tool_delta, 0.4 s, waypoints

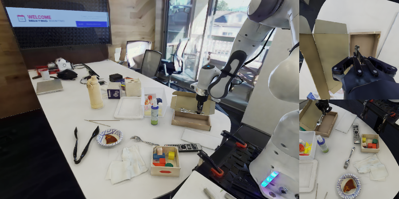R 351 554 888, 7 98 19, -28 20 -94, 13. Camera 642, 1 46 89, 100 -2 0

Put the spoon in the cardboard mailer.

R495497505501498498487
